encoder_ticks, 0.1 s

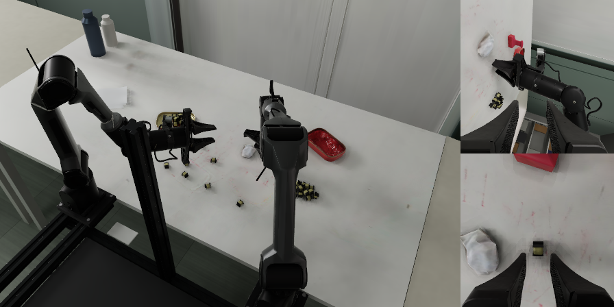R joints 30 127 -95 -3 58 31, 402 -83 24, 10 0 -100, 1 -100 0, 29. L joints -48 89 -16 -8 -58 -103, 275 52 162, 76 -62 -19, 27 5 96, 33. Camera -400 -388 925, 60 33 -72, 49 -87 0
2393,3498,964,2012,2705,2395,29,1498,3060,1863,1960,1385,877,33

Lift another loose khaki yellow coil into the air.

2420,3387,1097,2009,2661,2473,29,1498,3060,1863,1960,1385,877,34
